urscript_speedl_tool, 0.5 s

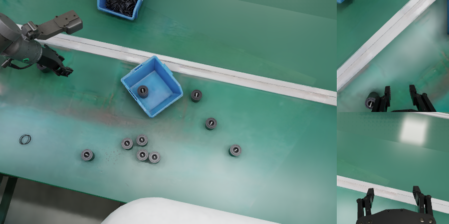R 445 697 246, -3 60 80, 100 -3 5, 72. L -281 820 348, 22 96 17, 62 0 -78, 36. Camera 903, 0 97 25, 100 0 0

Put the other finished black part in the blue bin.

speedl(in_tool([0.000, 0.000, 0.000, 0.00, 0.00, 0.00]), a=5) # right
rq_move(0) # right
speedl(in_tool([-0.056, -0.083, 0.006, 0.01, 0.00, -0.03]), a=5) # left
rq_move(130) # left
